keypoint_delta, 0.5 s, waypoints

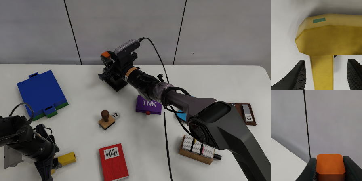R -107 578 583, -67 10 73, 74 -1 68, 26. L -240 648 226, 16 98 8, -35 -2 94, 43. Camera 688, 0 80 59, 100 0 0

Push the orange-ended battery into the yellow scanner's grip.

R500500500519499517481500483 L505522498498500503504499495
